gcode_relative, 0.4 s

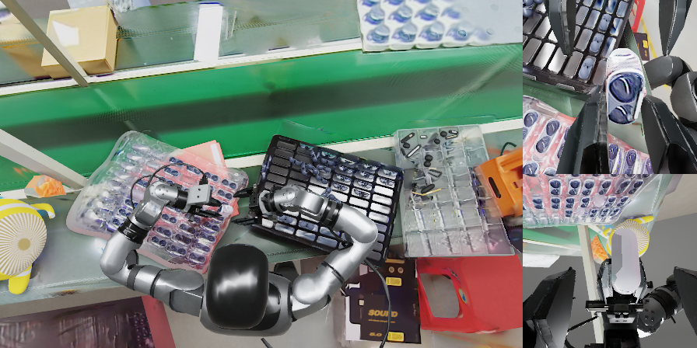R 224 46 240, -7 86 -51, -99 2 15, 69. L 220 94 232, -10 -82 -57, -99 1 15, 23. Camera 42 -28 1139, 30 1 -95, 3 -100 0

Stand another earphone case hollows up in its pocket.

T1 G91 G1 X1.2 Y-18.0 Z11.3 A0.1 B-0.2 C0.2 S70.0
T2 G91 G1 X54.3 Y54.6 Z-30.9 A26.9 B-5.5 C-11.3 S9.7
